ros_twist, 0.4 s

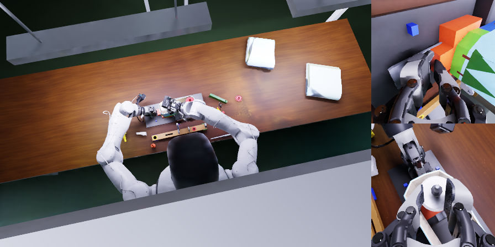R 503 69 145, 42 75 -51, 88 -48 0, 29. L 509 141 33, 2 -67 -74, 2 -74 67, 0. Camera 63 16 1425, 23 -4 -97, -20 -98 -1

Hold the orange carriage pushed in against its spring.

right_twist: {linear: {x: -0.044, y: -0.085, z: 0.054}, angular: {x: 0.00, y: 0.00, z: -0.01}}
right_gripper: {position: 0.030}
left_twist: {linear: {x: 0.001, y: 0.018, z: 0.000}, angular: {x: 0.00, y: 0.00, z: 0.00}}
left_gripper: {position: 0.000}
